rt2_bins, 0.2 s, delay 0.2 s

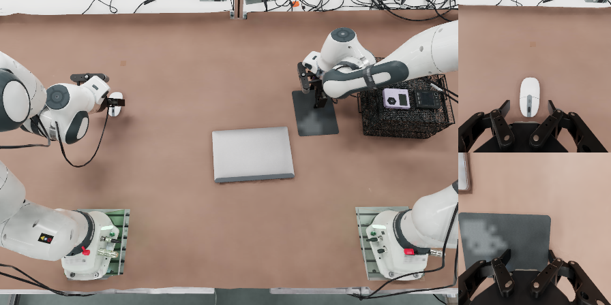R 538 -315 2, -6 -2 -100, 100 8 -6, 88. L 499 519 48, 44 0 -90, 0 -100 -1, 88. Camera -48 35 1022, 32 1 -95, -1 -100 -1

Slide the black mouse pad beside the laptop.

0 123 127 130 128 128 128 0 128 128 128 128 128 128 0
